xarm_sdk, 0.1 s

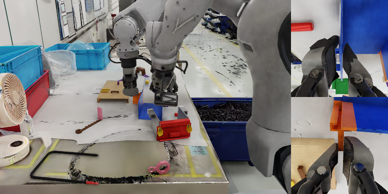R 483 -114 45, -7 -3 -100, 7 100 -3, 6. L 372 -10 55, -4 -28 -96, 99 -14 0, 3. Camera 447 791 400, -2 -93 -38, -100 2 0
right.set_servo_cartesian([483.4, -114.0, 44.5, -178.3, -3.7, 175.7])
right.set_gripper_position(40)
left.set_servo_cartesian([371.9, -10.5, 55.3, -179.9, 16.6, 82.0])
left.set_gripper_position(22)

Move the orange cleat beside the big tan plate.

right.set_servo_cartesian([483.4, -114.0, 51.7, -178.2, -3.7, 175.7])
right.set_gripper_position(0)
left.set_servo_cartesian([371.9, -10.4, 55.3, -179.9, 16.6, 82.0])
left.set_gripper_position(0)
